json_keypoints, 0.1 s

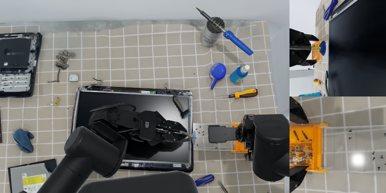R 249 -334 4, -1 -14 -99, 100 -4 0, 87. L 260 -121 98, -11 -82 -57, 99 -11 -3, 8. Camera 135 -14 1109, 23 -1 -97, -3 -100 0
{"right": {"points": [250.2, -316.8, 123.3, 196.0, -331.9, 4.6, 302.8, -336.1, 4.4]}, "left": {"points": [272.6, -22.8, 166.6, 273.6, -122.3, 98.0, 245.9, -119.1, 98.7]}}

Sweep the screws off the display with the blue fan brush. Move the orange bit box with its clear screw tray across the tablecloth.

{"right": {"points": [249.9, -317.0, 123.2, 206.8, -332.5, 4.4, 291.5, -335.7, 4.3]}, "left": {"points": [268.4, -48.7, 172.7, 265.4, -147.5, 104.0, 245.6, -145.3, 104.5]}}
